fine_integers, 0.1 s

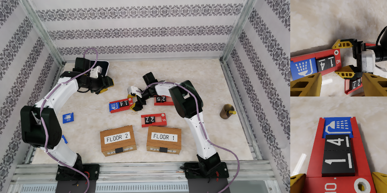R 378 67 23, -17 86 -48, 98 19 -2, 70. L 390 165 167, 37 -55 -75, 7 -79 61, 44. Camera -167 -41 893, 56 2 -83, -1 -100 -3
37757,6662,2316,-13989,-16723,-8075,7000,38964,16537,16676,24583,2437,4403,4357

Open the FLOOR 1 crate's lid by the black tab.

39246,6597,5892,-15182,-16012,-9682,5882,41265,14345,18415,23116,4274,4636,4356
